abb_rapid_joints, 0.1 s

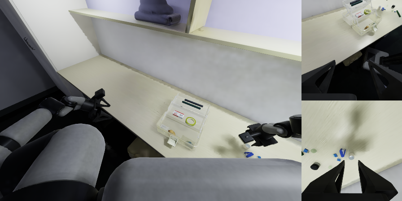R joints -33 88 -63 -96 -20 -8 -39, 339 -462 107, 6 -3 -100, 97 22 5, 36. L joints 16 75 16 -114 32 10 -67, 462 292 200, 22 -71 -67, -94 -33 4, 90. Torso joints 668. Base. Camera 62 58 682, 71 1 -71, 1 -100 0
T_ROB_R: MoveAbsJ [-32.8,87.8,-63.2,-95.7,-20.0,-8.1,-38.6], vmax, fine, tool0;
T_ROB_R: g_MoveTo 36.0;
T_ROB_L: MoveAbsJ [16.3,74.8,15.7,-114.0,31.6,9.5,-67.0], vmax, fine, tool0;
T_ROB_L: g_MoveTo 89.5;
Set_torso [668.5];
Set_base [0.0,0.0,0.0];

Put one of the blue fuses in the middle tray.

T_ROB_R: MoveAbsJ [-30.4,87.8,-61.8,-90.6,-17.0,-10.5,-37.6], vmax, fine, tool0;
T_ROB_R: g_MoveTo 37.5;
